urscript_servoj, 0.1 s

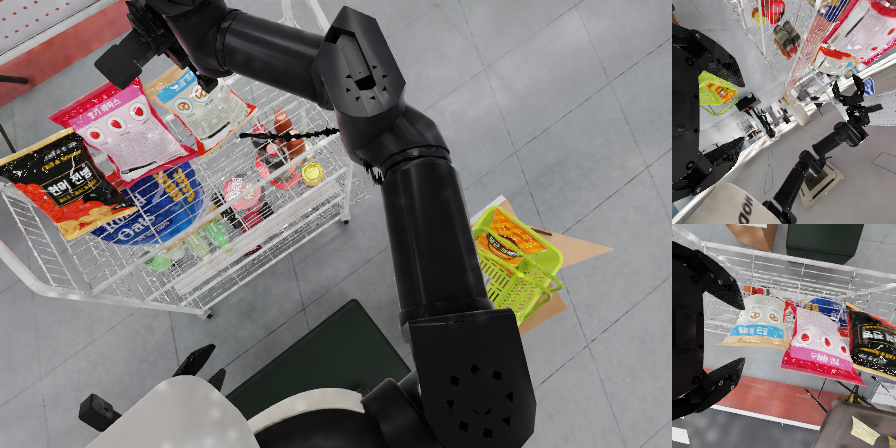R joints -88 -31 93 -57 -1 18 65, 676 -240 171, 28 5 -96, 95 15 28, 91. L joints 31 0 9 -123 14 53 -82, 209 13 114, 21 -98 4, -57 -9 82, 94. Camera 121 -172 936, 18 -14 -97, -62 -79 0
servoj([-1.5415, -0.5366, 1.6173, -0.9947, -0.0129, 0.3111, 1.1367]) # right
rq_move(6) # right
servoj([0.5386, 0.0070, 0.1525, -2.1549, 0.2404, 0.9318, -1.4322]) # left
rq_move(0) # left

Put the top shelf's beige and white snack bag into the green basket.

servoj([-1.4915, -0.4945, 1.6231, -0.9097, -0.0138, 0.2732, 1.0944]) # right
rq_move(4) # right
